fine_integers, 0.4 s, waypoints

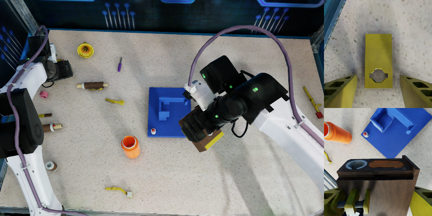R 289 -62 197, 10 32 -94, 68 -71 -17, 76. L 548 444 15, 48 17 -86, 35 -94 1, 57. Camera 34 34 826, 43 1 -90, 4 -100 1
28885,-6236,19698,-26650,-10234,-3146,7594,54817,44403,1460,-29058,-5207,-7931,5700

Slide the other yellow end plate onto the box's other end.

28859,-6255,19689,-26651,-10235,-3143,3504,54828,44367,1458,-29087,-5201,-7941,0
